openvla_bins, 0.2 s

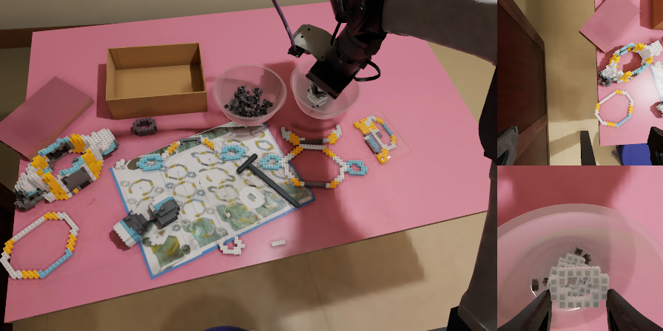R 147 -159 684, -12 20 97, 62 -75 24, 39. L -410 -24 278, -13 1 99, 98 -13 13, 90. Camera 570, 7 -47 -88

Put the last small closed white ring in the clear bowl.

128 128 128 128 128 128 28 128 128 128 128 128 128 255
